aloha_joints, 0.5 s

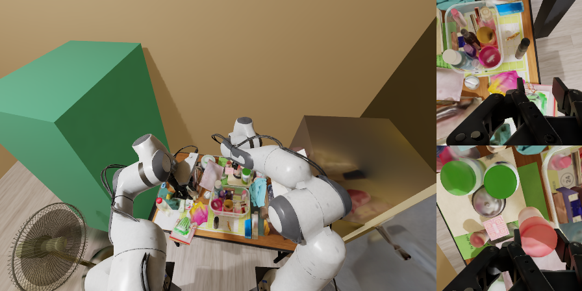R joints 37 10 -18 -115 4 124 -52, 542 -100 225, -2 1 -100, -93 37 2, 42. L joints 28 -53 -31 -147 -48 88 -66, 286 118 352, -9 -43 -90, -98 20 0, 39. Camera -102 -3 1123, 66 2 -75, 5 -100 2
[0.490, -0.923, -0.545, -2.571, -0.843, 1.535, -1.159, 0.45, 0.652, 0.173, -0.315, -2.001, 0.074, 2.160, -0.906, 0.48]

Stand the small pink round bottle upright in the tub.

[0.490, -0.923, -0.545, -2.571, -0.843, 1.535, -1.159, 0.45, 0.675, -0.098, -0.282, -2.348, -0.039, 2.266, -1.014, 0.02]
